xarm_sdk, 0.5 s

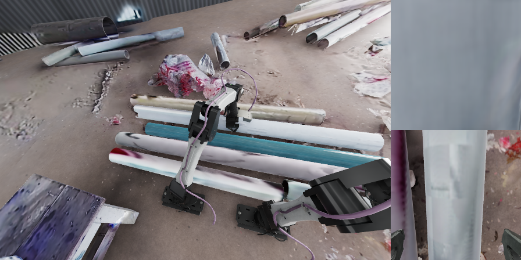R 129 -507 123, -2 -25 -97, -100 2 1, 90. L 443 -20 67, -4 -22 -98, -100 -2 4, 86. Camera -80 1 733, 54 24 -81, 24 -96 -12
right.set_servo_cartesian([128.8, -506.6, 123.5, 179.4, -14.6, -91.1])
right.set_gripper_position(850)
left.set_servo_cartesian([442.9, -20.2, 66.5, 177.4, -12.4, -88.4])
left.set_gripper_position(814)

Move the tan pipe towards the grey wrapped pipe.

right.set_servo_cartesian([128.8, -506.8, 123.5, 179.4, -14.5, -91.1])
left.set_servo_cartesian([461.8, 55.6, 117.1, 182.6, -14.6, -90.5])
left.set_gripper_position(594)
